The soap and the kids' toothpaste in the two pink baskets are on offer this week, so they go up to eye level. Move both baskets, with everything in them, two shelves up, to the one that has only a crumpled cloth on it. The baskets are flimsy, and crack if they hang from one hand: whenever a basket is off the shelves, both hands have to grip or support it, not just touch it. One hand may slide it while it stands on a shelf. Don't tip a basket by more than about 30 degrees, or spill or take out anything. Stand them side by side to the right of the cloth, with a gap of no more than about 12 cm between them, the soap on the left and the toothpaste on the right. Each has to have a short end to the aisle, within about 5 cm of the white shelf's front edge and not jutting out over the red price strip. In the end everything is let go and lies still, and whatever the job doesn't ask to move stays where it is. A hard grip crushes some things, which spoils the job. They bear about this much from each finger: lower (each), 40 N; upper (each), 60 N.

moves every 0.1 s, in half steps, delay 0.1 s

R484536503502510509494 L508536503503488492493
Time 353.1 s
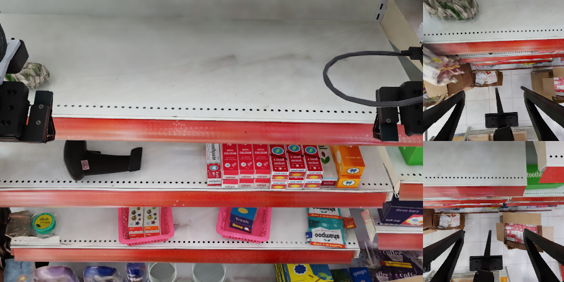C546 R572601354501588547600498503098 L433604353501589546600501495098

R471574507505522517494 L518572508504478483493
R457600504504532526489 L527602503504468475489
R450602499507540529491 L534606502506462471492
R449606500508544533487 L538610501507458466487
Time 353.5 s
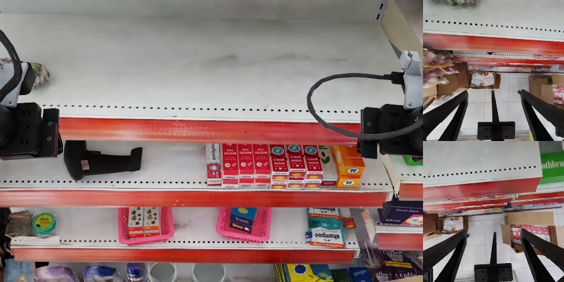C546 R568616356498587549600505495087 L434617356502588548600495505086

R449612500507548534491 L540614499506454462491
R449620500505552536487 L540624499505452461487
R449624500505554538491 L541628501505450458491
R450626502505556538486 L543632499505448458485
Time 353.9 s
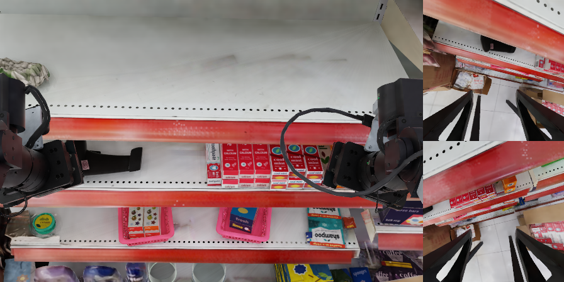C546 R558637357494584554595522477070 L439638358504584554595479525069

R452628500505558538490 L541634498505448458489
R452632500505558538486 L537634496503446459486
R455640501501560540490 L533640497501444459491
R457644501498560540487 L530648494495444459488
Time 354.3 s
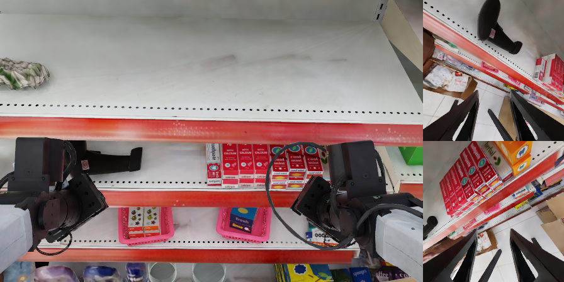C546 R548660359491578562581542460052 L446660361508577563581458542051

R459644502498562540491 L526652493495442459491
R462642505499564541489 L523650495495438456488
R464644505498568542492 L522652494494434454492
R467644511498568542491 L520652498492434456492
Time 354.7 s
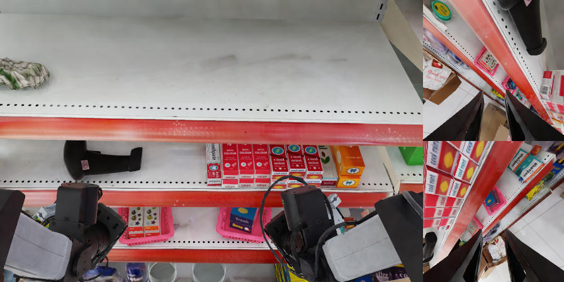C546 R537684362490573567558559444036 L453683365509572569557440556035

R468642515501568543495 L518652502494434457495
R467628538504562537500 L513640518495440462500
R462612559508556533500 L514624536500444467500
R467588571511544527500 L510596547504454475500
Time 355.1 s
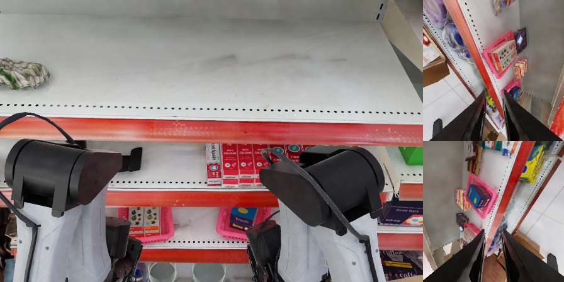C546 R530710363495573568528566430030 L458709366505572569526433569029

R471572572512536522500 L508578547504464480500
R480556567509528516500 L503560545505472485500
R478546563508522512500 L505550541506478489500
R488528540505514506500 L502532523503486494500
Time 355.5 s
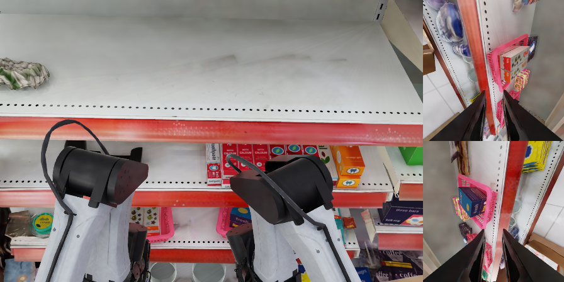C546 R524723373499571571510571430030 L460723374501571570507430571029

R498512521504510504500 L500514508501490499500
R502504509503506500500 L497504500500494500500
R502502509503506500500 L497504497
R502502509 L497504497
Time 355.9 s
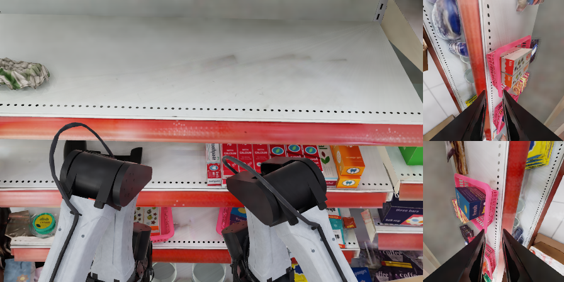C546 R523726376499570571506571430030 L460725377500570571503429570029

R502502509 L497504497
R503502506 L499504499
R501500504 L500504497
hold
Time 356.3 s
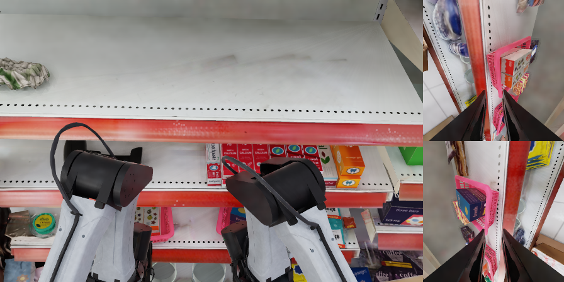C546 R523726376501569572504572431030 L460725377499570571502429570029

hold
hold
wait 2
R499514520511502506500 L505510514505498493500
R502526541519504512500 L510520532509494486500
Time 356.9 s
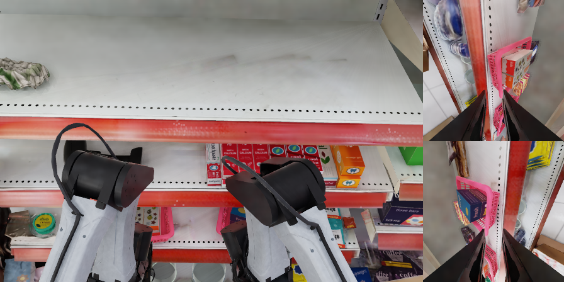C546 R523726377501568573503573432030 L460726377498570571502429570029

R506534551519504509500 L509524549513496488500
R510532553513502502500 L506520557513498491500
R509524551511500501500 L503518551512500495500
R505520544510498499500 L501520543510500496500
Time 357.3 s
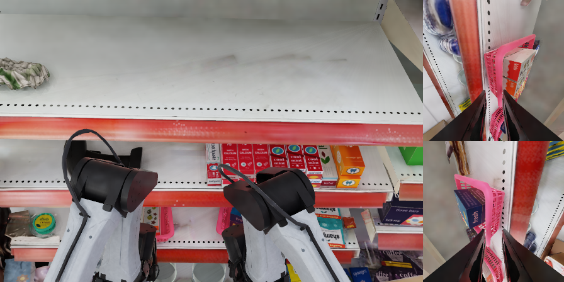C546 R522732385499561580498580439030 L462731384499566575498425566029

R507524523 L499524525
R508526512 L496524514
R507516507 L497516506
R507510505 L494510500
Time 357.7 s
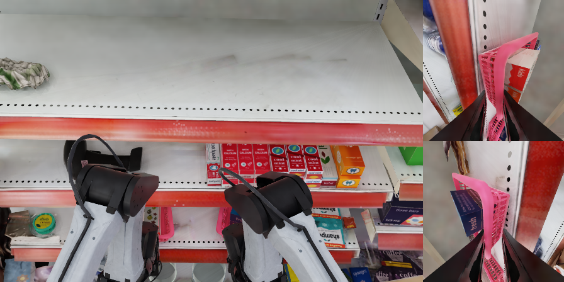C546 R522735390500558582498582442030 L462734388499563578496422563029

R509506492496496498500 L495506488494504500500
R509506483490496498500 L495504483493504501500
R507504469486496499500 L496502474489504499500
R508500455482496500500 L498498464486504499500
R504494448477496502500 L497496452483504499500
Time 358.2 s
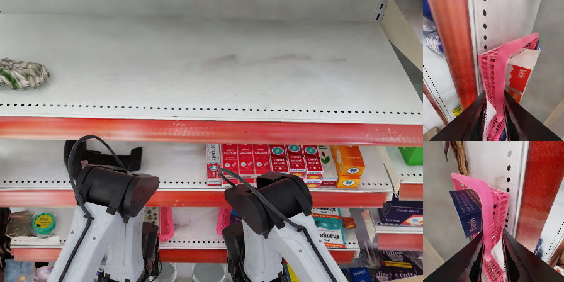C546 R522735389500559581498581441030 L462734388499563577496423563029

R500494441476496503500 L500492449483502496500
R496494442476496506500 L500494452482502495500
R490496444478496506500 L502494455482502495500
R488496454484494506500 L508494461488504495500
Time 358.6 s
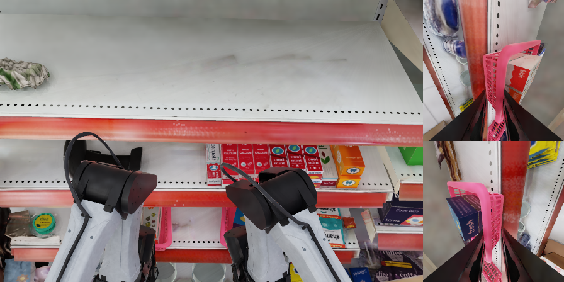C546 R525735380502568574498574432030 L460734381498569572496428569029

R488496460488494508500 L509494465492504494500
R490484471490494507500 L510482475493504495500
R488468481493494507500 L508470482493504495500
R489448485497484497500 L513448488498516504500
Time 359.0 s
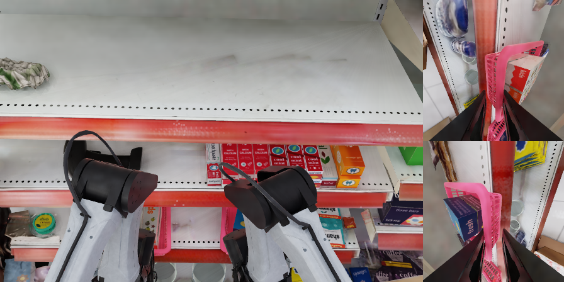C546 R525735376502571570498570429030 L460734377498572569496431572029

R489432491503472489500 L520432495505528512500
R497432494511456476500 L548432500513546523500
R506440495516442467500 L572440502517560533500
R521460484515434457500 L588450496521568541500
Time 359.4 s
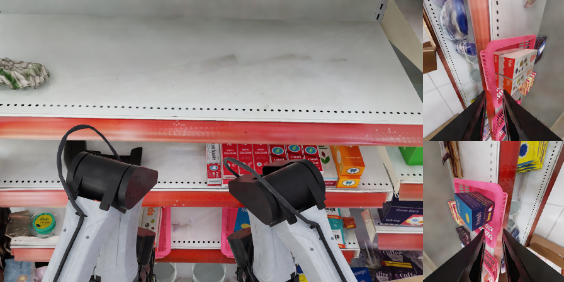C546 R526727373498570571511571430030 L463728373500573568510432572029

R534470478512432451500 L589454495522570545500
R537478475511432447500 L589458497523568546500
R538488468510430445500 L591460499524566548500
R538498471507428445500 L596460508527566548500
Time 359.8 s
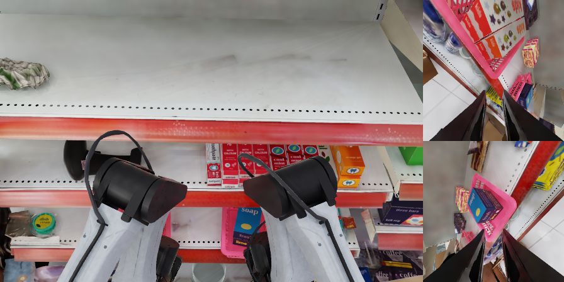C546 R532721372492564576544571445030 L478725370511570571548434557029

R540506472507426445500 L600460518529564547500
R535506482510424445500 L601464528529564547500
R530508489511422447500 L602468529529566547500
R527510491511424450500 L600472533529564544500
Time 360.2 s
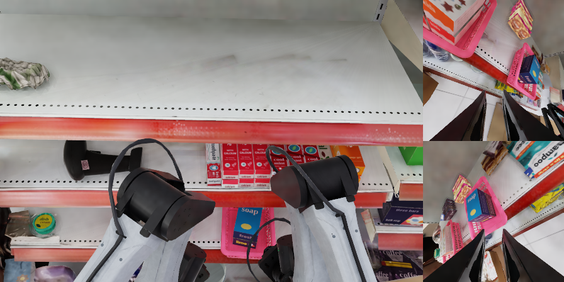C546 R541721371486563576575557466030 L493725368520568570578446531029

R524510497514426453500 L599474532528562542500
R506506495510442467500 L568474527521544529500
R492500494507460481500 L539474519515528516500
R485496495505474493500 L516476515510514508500
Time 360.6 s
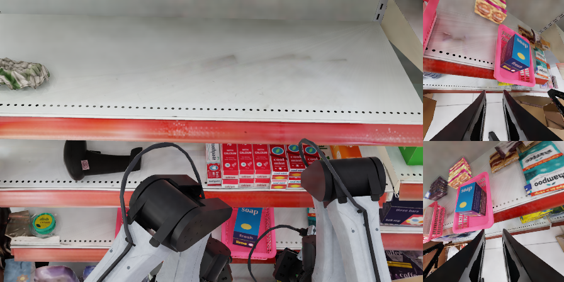C546 R546722371480565573591540490030 L505725371526566570592461503029

R489494497503484497500 L515476513507508502500
R493496498503488500500 L515476513507506499500
R494496497501492501500 L516476515506506497500
R496496498501494501500 L513476515506504497500
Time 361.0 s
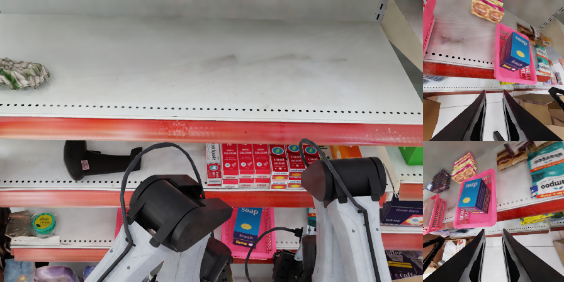C546 R545722371476565573593537497030 L505725371526567570593464499029

R499496499 L515476513504504496500
L512482511503502494500
L507492505
hold
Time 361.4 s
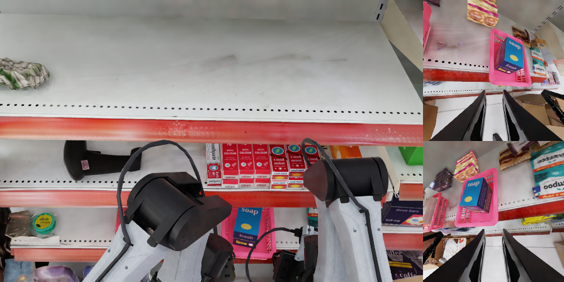C546 R544722371474564572593538500030 L507722373528565571593463497029

hold
hold
hold
R500498503
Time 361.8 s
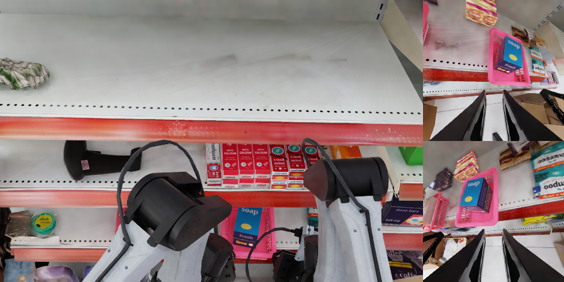C546 R544722371474564572593538500030 L508722373529564571593462496029

R500498503
hold
R498510510500504500500 L501512513506498500500
R495520518501506501500 L503522527513496499500
R496524522503506500500 L499532528513496502500
R499528517501506499500 L480552513504496510500
R500520508 L470550500498494513500
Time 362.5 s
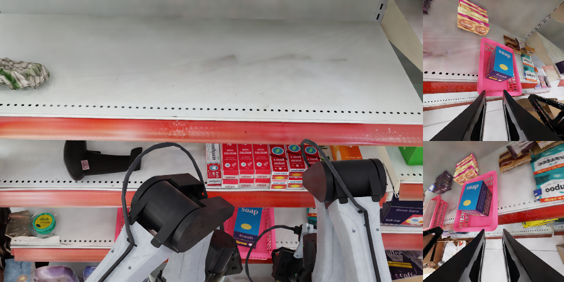C546 R545723374475562574592538499030 L512720378533557575590457493029

R497514503 L473536500499494511500
R494510500 L475530496498496510500
R496510498 L475530493498496510500
R496510498 L475532493497496511500
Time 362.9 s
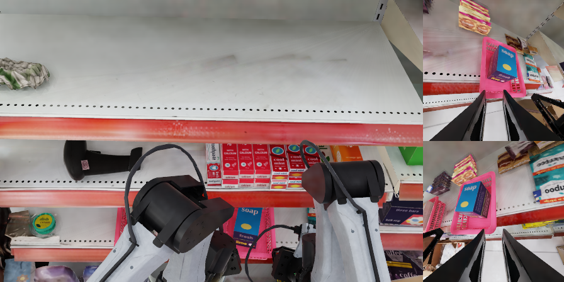C546 R545724375476562575593538499030 L512722379532557576591458493029

R496510498 L474532492497496511500
R496508498 L478528493497496508500
R496506498 L483518496498496507500
R499504499 L493508498
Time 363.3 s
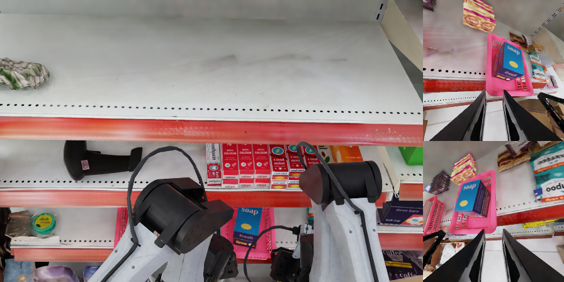C546 R544725375476563574593537498030 L509725378529559576592461494029

hold
hold
hold
hold
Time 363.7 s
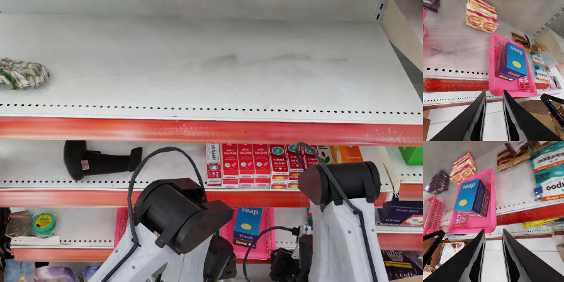C546 R544726375477563574593537498030 L508726378527559576593463496029

R499504520506502500500 L501506516501500499500
R499508538508504500500 L501510534504500499500
R499514550511504501500 L502516547
R497514551508504500500 L502520550503500500500
R496520547 L508520547
